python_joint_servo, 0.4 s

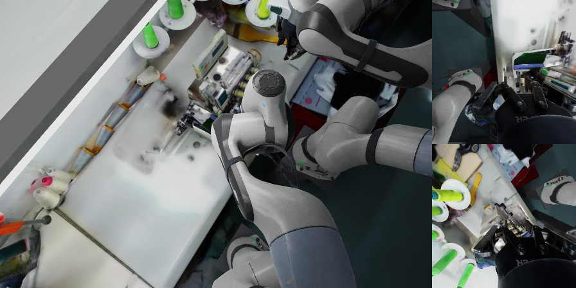R joints -1 -45 -16 -145 -11 101 -65, 300 -370 358, 0 0 -100, -82 57 0, 52. L joints -32 -16 -22 -137 -7 124 41, 262 -124 259, 1 0 -100, 100 0 1, 53. Camera 217 135 1098, 12 -17 -98, -82 -57 0
right.servo_j([-0.010, -0.794, -0.280, -2.534, -0.195, 1.762, -1.136])
right.gripper.move(0.052)
left.servo_j([-0.560, -0.275, -0.385, -2.399, -0.123, 2.156, 0.707])
left.gripper.move(0.053)

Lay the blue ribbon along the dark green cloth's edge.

left.servo_j([-0.559, -0.270, -0.380, -2.386, -0.124, 2.142, 0.715])
left.gripper.move(0.052)
